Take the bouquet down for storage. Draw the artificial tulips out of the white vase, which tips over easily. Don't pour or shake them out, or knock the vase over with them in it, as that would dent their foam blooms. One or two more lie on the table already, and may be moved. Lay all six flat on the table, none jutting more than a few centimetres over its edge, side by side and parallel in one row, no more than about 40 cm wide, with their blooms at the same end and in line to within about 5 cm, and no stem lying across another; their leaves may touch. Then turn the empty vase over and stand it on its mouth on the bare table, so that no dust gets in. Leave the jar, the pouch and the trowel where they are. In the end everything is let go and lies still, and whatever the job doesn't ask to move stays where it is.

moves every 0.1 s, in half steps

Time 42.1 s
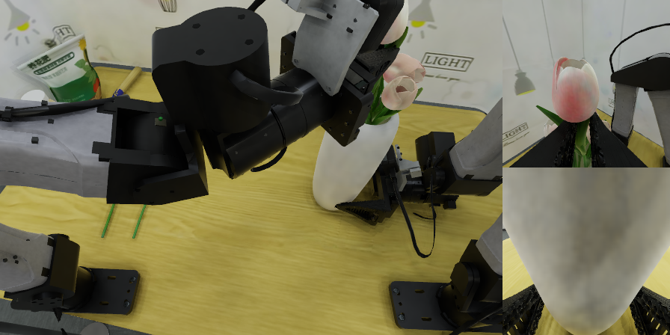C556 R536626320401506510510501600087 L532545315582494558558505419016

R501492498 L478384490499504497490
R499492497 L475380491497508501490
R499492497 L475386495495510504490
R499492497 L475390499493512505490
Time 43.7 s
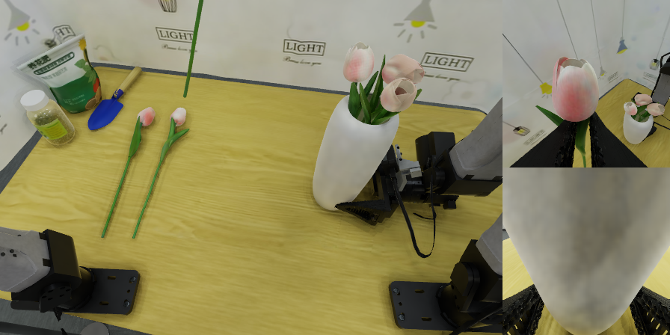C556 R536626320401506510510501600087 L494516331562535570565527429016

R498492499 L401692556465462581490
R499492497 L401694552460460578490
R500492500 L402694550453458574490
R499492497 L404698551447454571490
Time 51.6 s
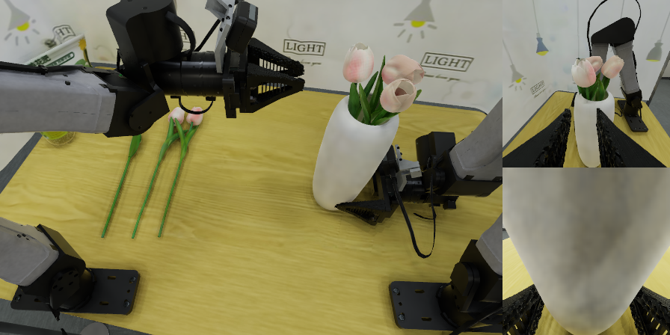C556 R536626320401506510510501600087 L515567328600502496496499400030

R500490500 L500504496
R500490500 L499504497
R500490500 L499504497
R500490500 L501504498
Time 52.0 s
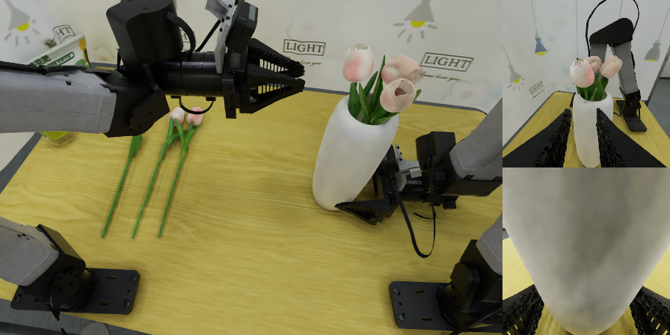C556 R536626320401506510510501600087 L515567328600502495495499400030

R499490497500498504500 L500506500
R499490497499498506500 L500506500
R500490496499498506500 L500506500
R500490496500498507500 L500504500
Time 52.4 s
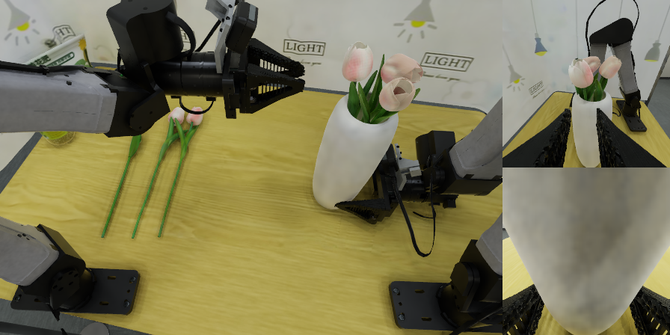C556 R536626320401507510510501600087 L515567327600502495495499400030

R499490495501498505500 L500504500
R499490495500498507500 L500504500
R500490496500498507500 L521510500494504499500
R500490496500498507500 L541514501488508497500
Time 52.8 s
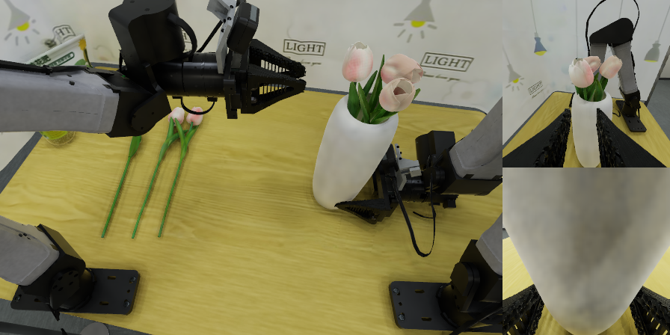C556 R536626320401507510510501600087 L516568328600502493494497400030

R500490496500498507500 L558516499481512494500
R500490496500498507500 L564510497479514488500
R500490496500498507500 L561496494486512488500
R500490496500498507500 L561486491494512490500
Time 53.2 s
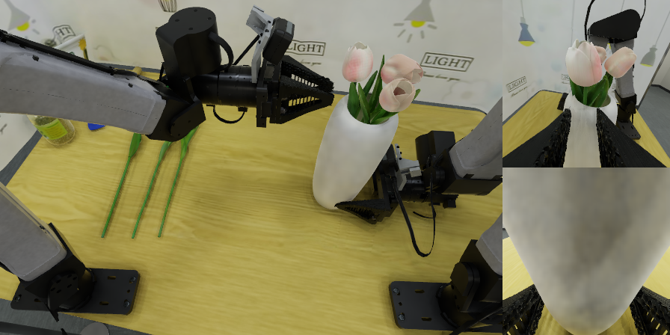C556 R536626320401507510510501600087 L527574327599499486486486402030

R500490496499498506500 L552476490501510491500
R500490496499498506500 L545478494502508492500
R500490496499498506500 L532490497500506496500
R500490496499498506500 L522498499
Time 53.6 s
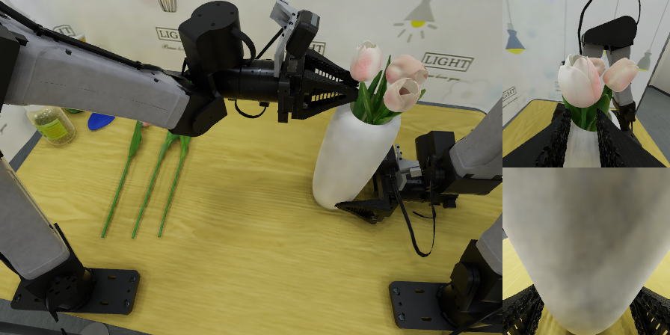C556 R536626320401506510510500600087 L533570326598496481480488403030

R499492497 L513500498
R499492497 L508500498
R499492497 L507502500
R499492497 L507502500
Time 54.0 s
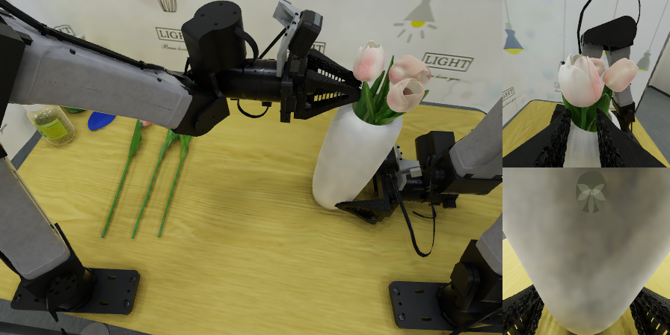C556 R536626320401506510510500600087 L534570326598495480480488403030

R499492497 L507502500
R499492497 L507502500
R499492497 L507502500
R499492497 L505502499
R499492497
R499492497
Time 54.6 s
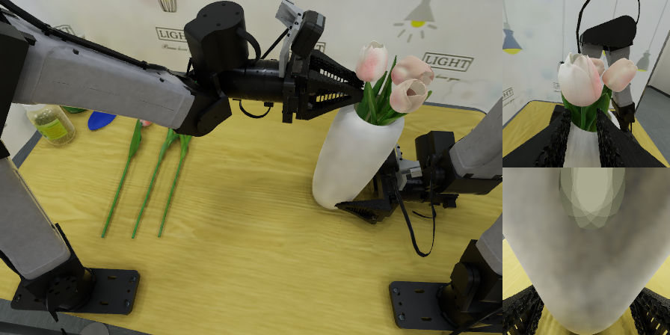C556 R536626320401506509509500600087 L535570325598495479479488403030

R499492497
R499492497
R499492497
R499492497
R499492497
R499492497
R499494497
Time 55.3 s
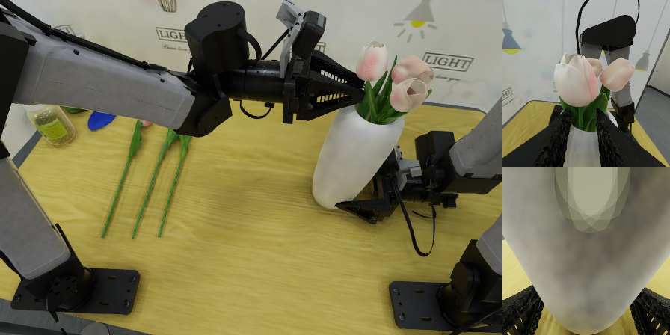C556 R536626320401506509509501600087 L535570325598495479479488403030

R499494497
R499492497 L498502508
R499494497 L497502510
R500494496 L498502508
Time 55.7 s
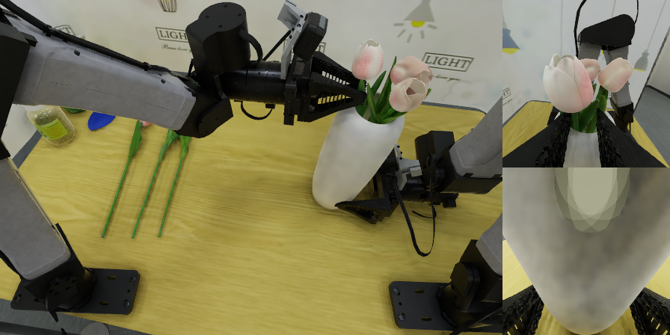C556 R536626320401506509509501600087 L535570324598495479478488403030

R500494496 L498500508
R500494496 L498500508
R499494497 L498500508
R500494496 L498500508
R500494496 L498500511500498500492
R500494496 L500502512500498500492
R500494496 L502500513500498500492
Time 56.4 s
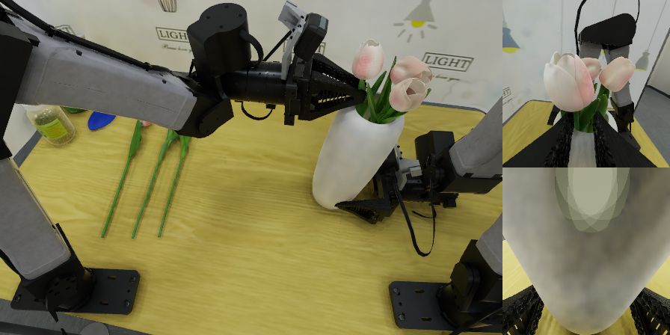C556 R536626320401506509509501600087 L535571324598496479478488403022

R500494496 L503498511
R499492497 L504496509
R499494497 L505498507
R499492497 L506498506
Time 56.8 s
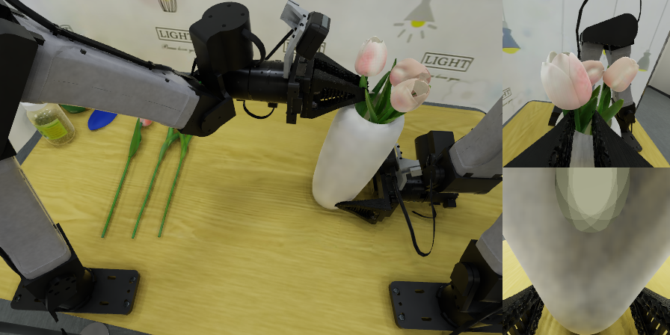C556 R536626320401506509509501600087 L536571325598495479478488403020

R499492497 L506498506501500498500
R500494496 L505500507
R500494496 L504500505
R500494496 L501500503500500500492
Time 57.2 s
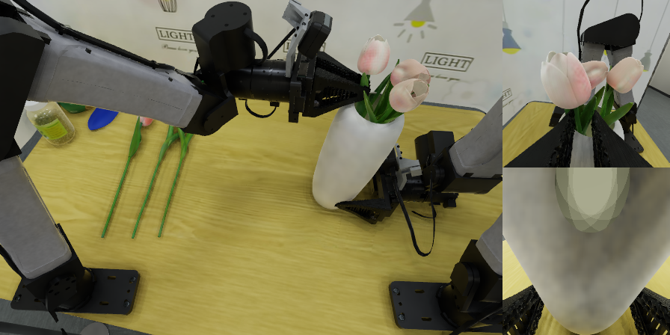C556 R536626320401506509509501600087 L537571326598495479478488403019

R500494496 L499498502500500500492
R500494496 L499498502500500500488
R499492497 L499498502500500500488
R499492497 L499498502500500500489
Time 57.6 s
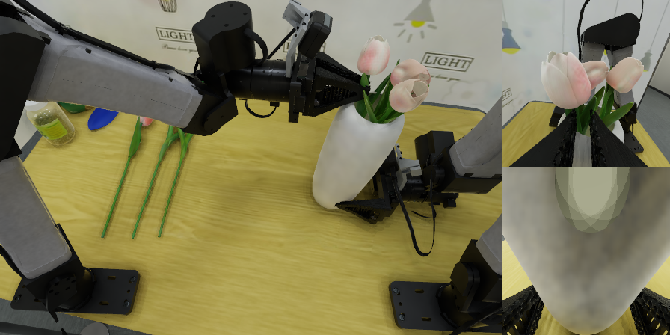C556 R536626320401506509509501600087 L537571326598495479478488403016

R500494496 L499498502500500500493
R499492497 L499498502500500500493
R499492497 L498492503500500500494
R499494497 L498484503
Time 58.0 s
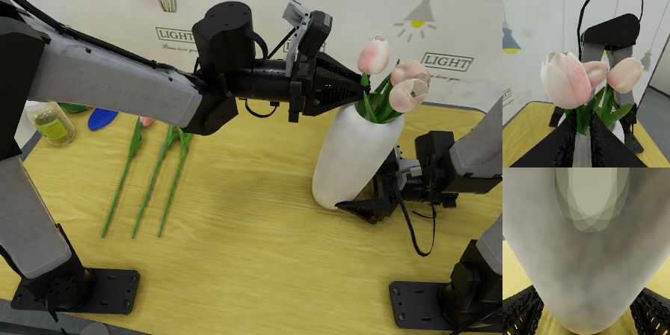C556 R536626320401506509509501600087 L537571326598495479478488403016

R499492497 L494466506
R499492497 L493450505
R499492497 L486434504
R499494497 L479416504
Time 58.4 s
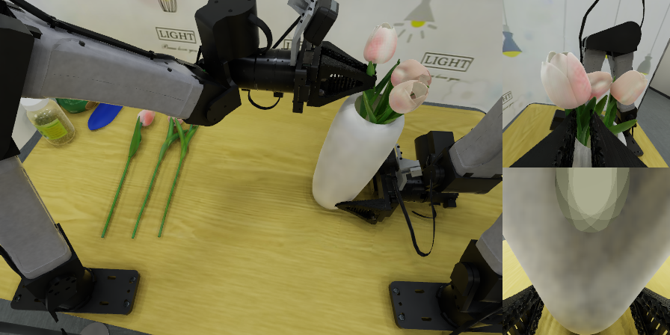C556 R536626320401506509509501600087 L538566327598495479478487403016

R499494497 L475406504
R499492497 L474406501
R499492497 L476430498
R499492497 L478452494
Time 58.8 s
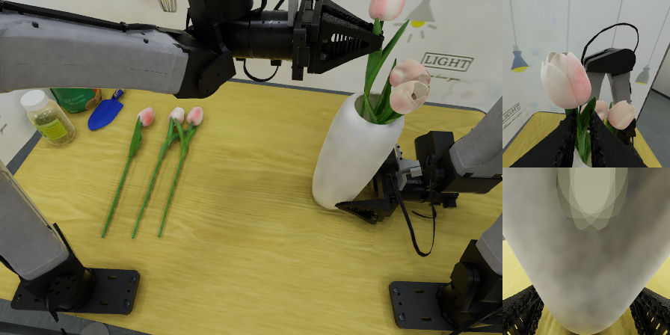C556 R536626320401506509509501600087 L536554329598494480480489403016

R499494497 L482472492
R499492497 L483480490
R499492497 L484478488
R499492497 L484476488
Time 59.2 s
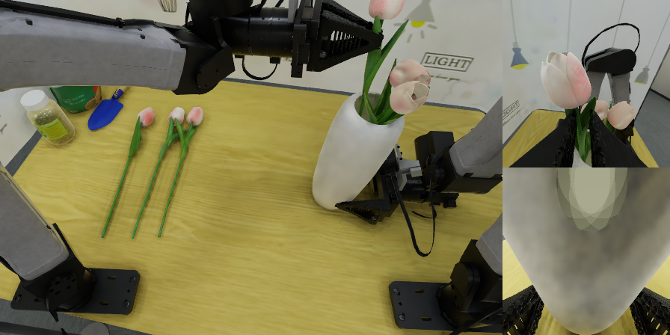C556 R536626320401506509509501600087 L536555330598495480480486403016

R499492497 L483474490
R499492497 L483474490
R499494497 L484474488
R499492497 L483472490
R499492497 L483472490
R499492497 L483472490
R499492497 L484472488
R499494497 L484472488
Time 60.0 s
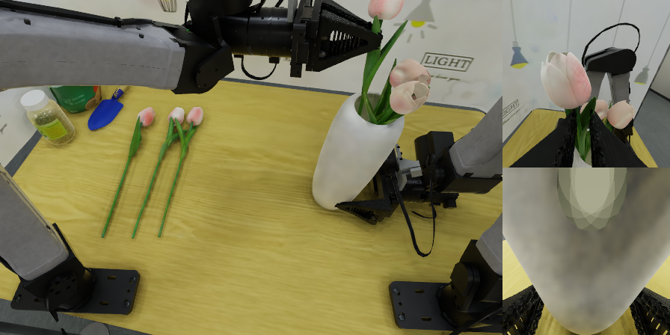C556 R536626320401506509509501600087 L536554330598496480480486403016

R499494497 L485474489
R500494500 L487478490
R500494500 L487482490
R500494500 L489482491
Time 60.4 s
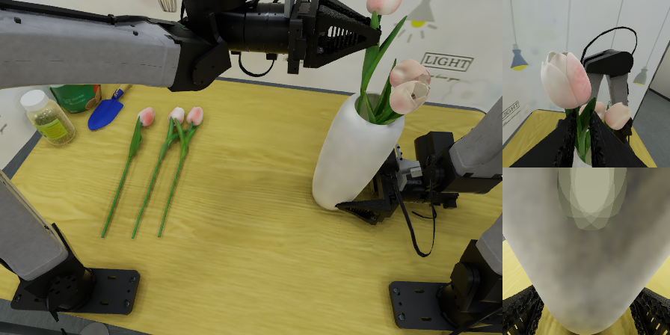C556 R536626320401506509509501600087 L535553329598495480479487403016

R500494500 L492486491
R500494500 L493490492
R500492500 L493490492
R500494500 L493490492
R500494500 L492490493
R500492500 L493490492
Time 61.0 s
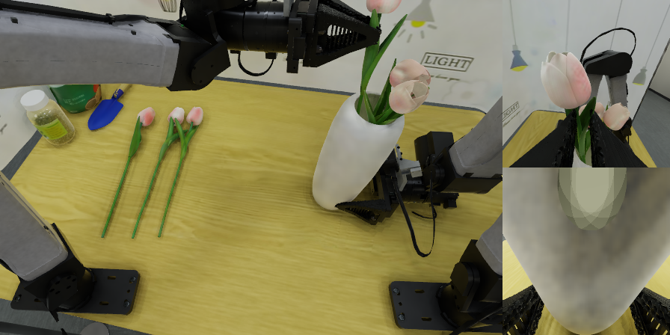C556 R536626320401506509509501600087 L535552329598495479479487403016

R500492500 L494490494
R500494500 L496494495
R500494500 L496496495
R500494500 L496496495
R500492500 L495484497
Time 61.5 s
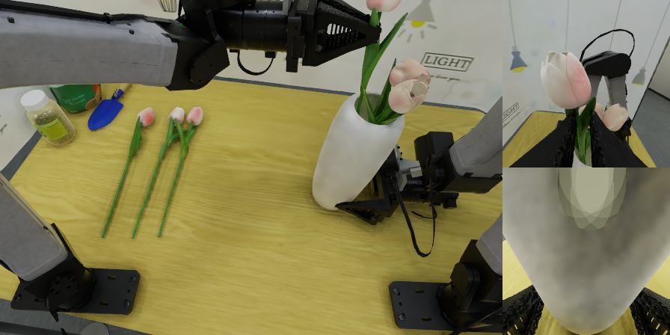C556 R536626320401506509509501600087 L535552329598495479479487403016

R500492500 L491470499
R500494500 L487434499503498499490
R500494500 L481402501505494499490
R500492500 L474376492507488500490
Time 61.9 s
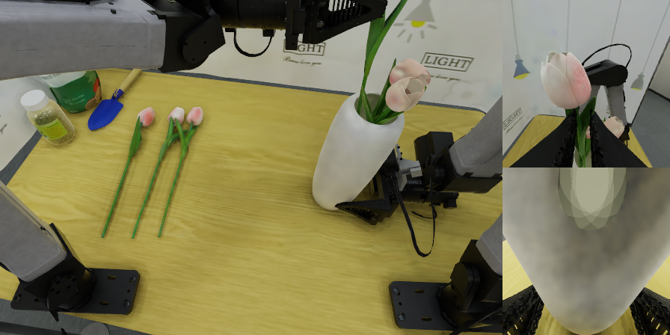C556 R536626320401506509509501600087 L533541329598494480479489403016

R500492500 L473370487509482501490
R500494500 L474376478510476503490
R500494500 L479386476508468507490
R500492500 L483396469508464507490
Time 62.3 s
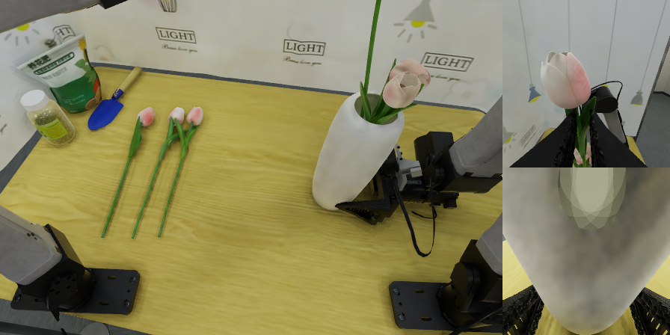C556 R536626320401506509509501600087 L528515325599491489488497401016

R500492500 L484398459508462509490
R500494500 L480398454508460509490
R500494500 L476396454509456508490
R500494500 L452472468488456525490
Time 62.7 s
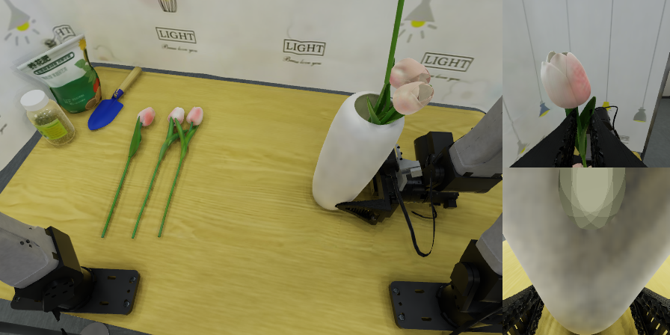C556 R536626320401506509509501600087 L524491313599488501502503400016

R500494500 L431552483466454543490
R500494500 L429640512446454559490
R500492500 L437684526437456565490
R500494500 L450716538431456569490
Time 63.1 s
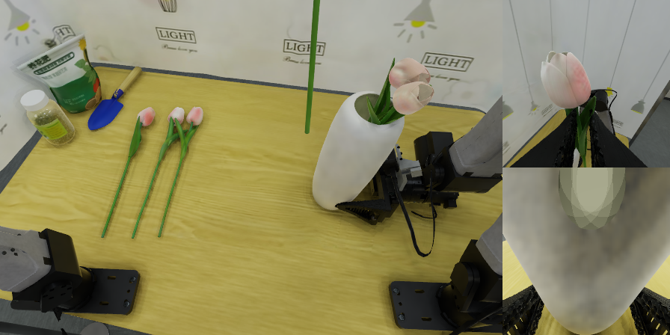C556 R536626320401506509509501600087 L510501309597510520521486403016

R500494500 L458728545430456570490
R500494500 L456724549433454568490
R500494500 L447714548437450565490
R500492500 L437696549443448564490
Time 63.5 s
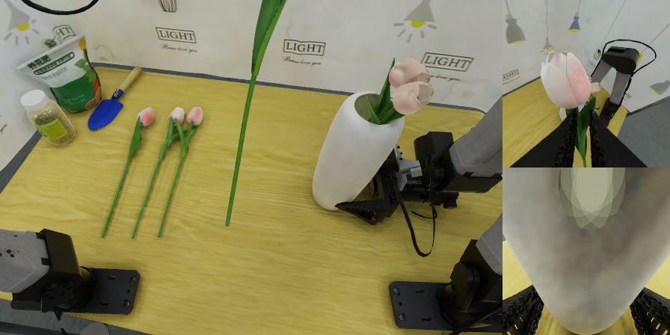C556 R536626320401506509509502600087 L503531314583549528547468418016

R500492500 L432686551448444562490
R500494500 L434680554451444564490
R500494500 L438686556453444570490
R500494500 L440686565454444575490
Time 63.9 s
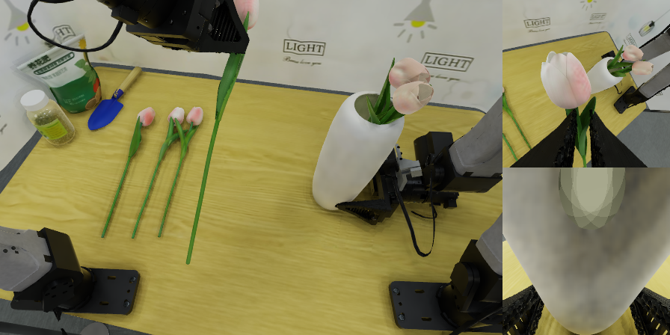C556 R536626320401506509509502600087 L494553322557576532575468442016

R500492500 L435680564458444577490
R500494500 L434670571463446580490
R500494500 L432656574469448582490
R500492500 L438648584476452581490
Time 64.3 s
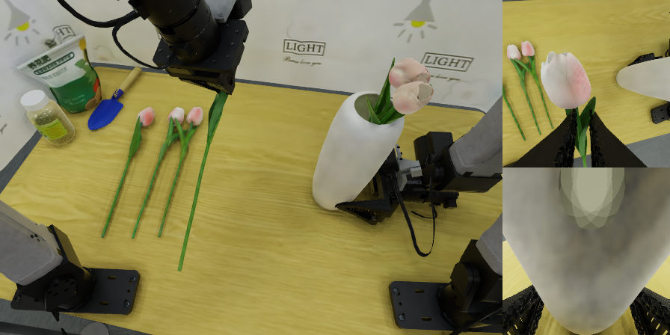C556 R536626320401506509509502600087 L487577333518595525594491468015

R500494500 L441646591481456581490
R500494500 L445648588483466578490
R500492500 L447648585485472574490
R500492500 L451642569487480566490
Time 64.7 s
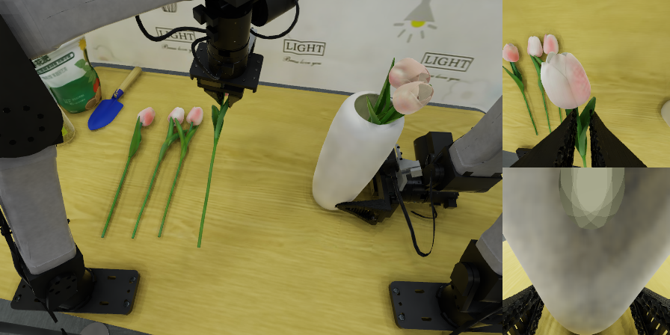C556 R536626320401506509509502600087 L484600348483597516597519485015

R500494500 L455632557489486559490
R500494500 L460622537492492546490
R500492500 L463616525495496536490
R500492500 L470610513497498526490
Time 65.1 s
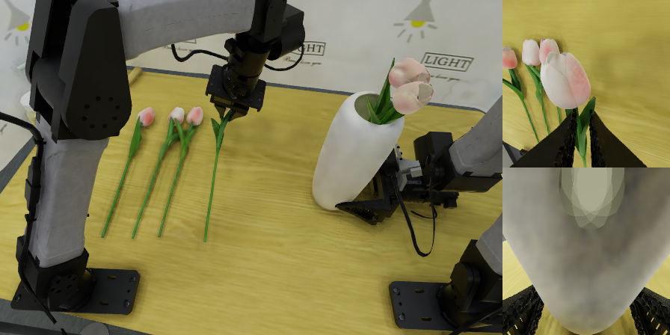C556 R536626320401506509509502600087 L482616355468594512593534488015

R500494500 L472614505497500521490
R500494500 L475608499496500519490
R500492500 L475598499497500517490
R500494500 L478576499497500517490
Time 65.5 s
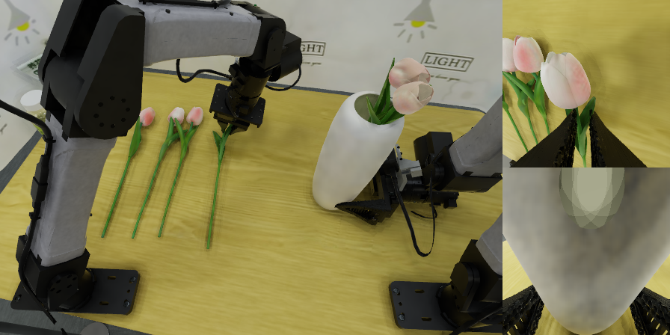C556 R536626320401506509509502600087 L482627355466593511593535488015

R500494500 L476562498497500517490
R500492500 L474552497497500517490
R500494500 L474548497497500517490
R500494500 L474546497497500517517
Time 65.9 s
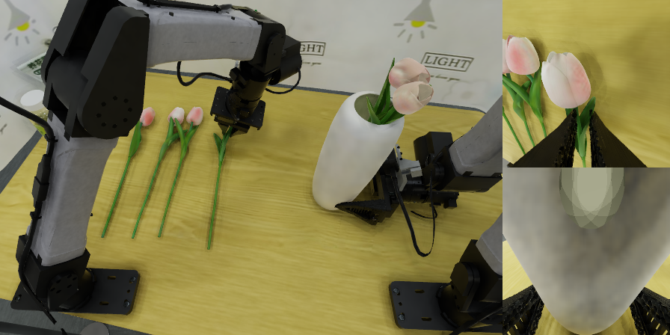C556 R536626320401506509509502600087 L482628355466593512593535489017

R500494500 L474546497497500517517
R500494500 L473544494497500517513
R500492500 L469544489495500520500
R500492500 L466542487493500521500
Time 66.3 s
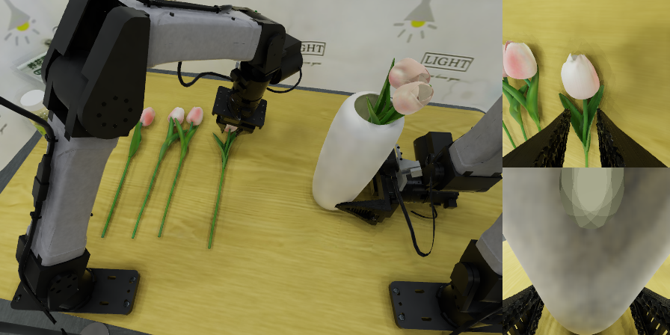C556 R536626320401506509509502600087 L483629357468594513594534490031

R500494500 L465542485493500521500
R500494500 L465542485493502521500
R500492500 L465542485493502521500
R500492500 L471522483493502521500
R500494500 L476502482493502521500
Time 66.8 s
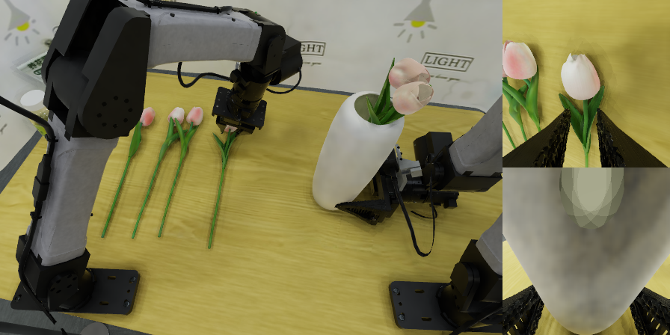C556 R536626320401506509509502600087 L483629357468594514593534490031

R500494500 L489452480493500521500
R500494500 L498406476493500521500
R500492500 L507392467494514506500
R500492500 L509408452495530497500
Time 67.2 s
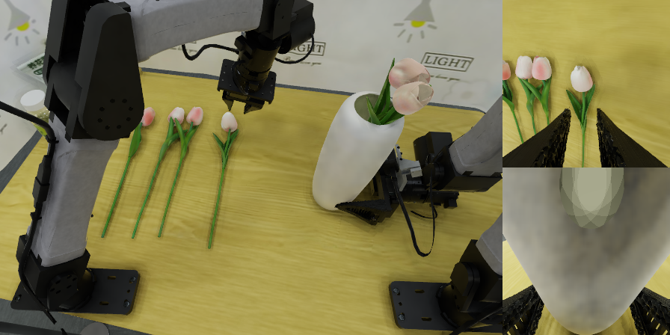C556 R536626320401506509509502600087 L488614359473594519595529491031

R500492500 L505444443497544485500
R500492500 L516452452504552470500
R500492500 L532466468514558455500
R500492500 L556476484522560446500
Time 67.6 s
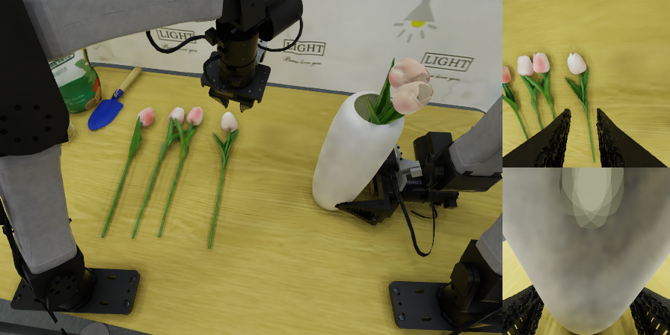C556 R536626320401506509509502600087 L488604351493596525595514472031

R500494500 L565486491528562443500
R500492500 L572486495533562438500
R500492500 L573476493539560437500
R500494500 L571464497542558434500
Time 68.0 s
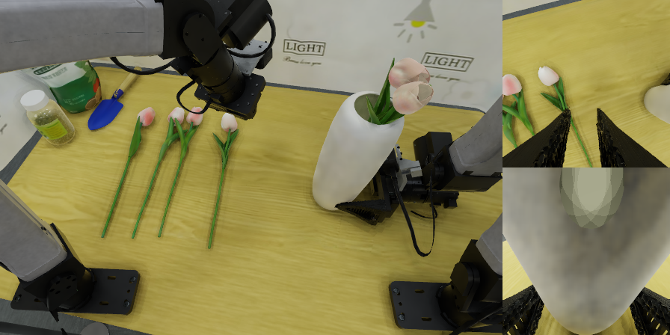C556 R536626320401506509509502600087 L494603347528590534586493449031

R500494500 L568450493546558432500
R500494500 L567442488550558429500
R500492500 L563432479550558429500
R500494500 L561422470551558428500
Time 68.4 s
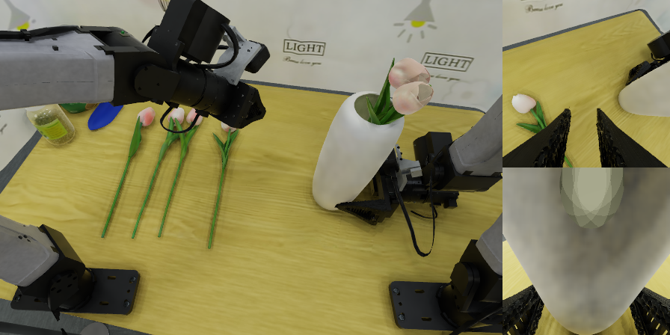C556 R536626320401506509509502600087 L500598343562569537567478429031

R500494500 L556410463551560428500
R500494500 L550402453553560429500
R500494500 L544392444552564430500
R500494500 L540386435553566431500
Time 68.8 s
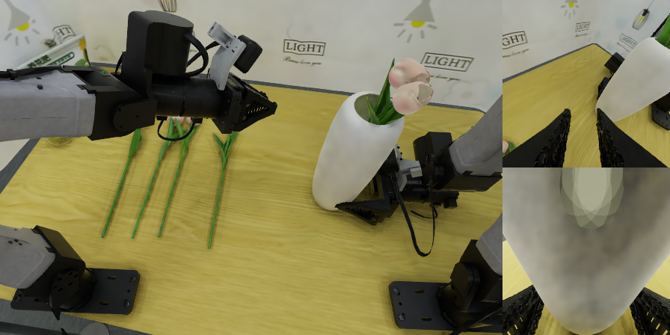C556 R536626320401506509509502600087 L505588338588539528540474412031

R500492500 L534384432553568436500
R500492500 L533386427554568441500
R500494500 L539406437549558454500
R500494500 L543436449542548467500
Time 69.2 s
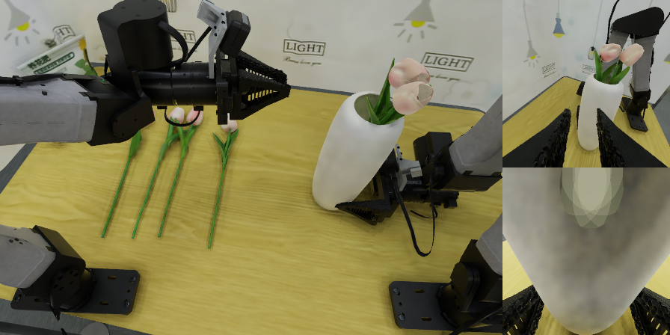C556 R536626320401506509509502600087 L510572330599510507509486401031

R500492500 L545468466530534480500
R500492500 L543478477521526487500
R500494500 L532484481517518491500
R500492500 L519494488513512494500
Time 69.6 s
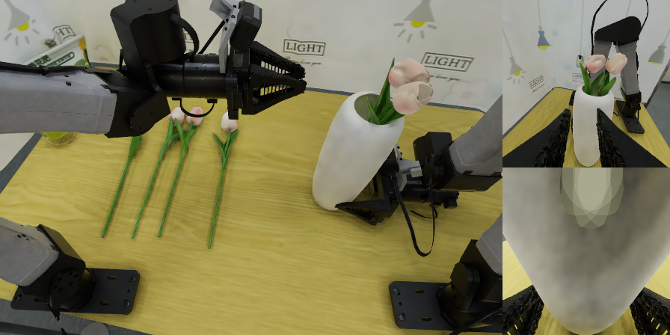C556 R536626320401506509509502600087 L515568328600504497498493400031

R500492500 L512502491512508495500
R500492500 L511506493511506497500
R500492500 L510508494508504498500
R500492500 L510508494508504498500
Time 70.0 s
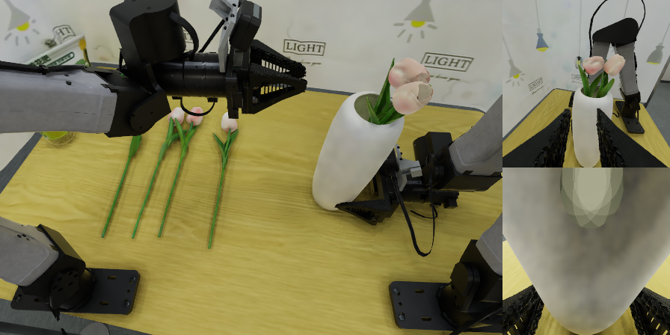C556 R536626320401506509509502600087 L515568328600503496497494400031

R500494500 L510508494508504498500
R500494500 L510508494508504498500
R500494500 L510508494508504498500
R500494500 L510508494508504498500
R500492500 L510508494505504499500
R500492500 L506506497
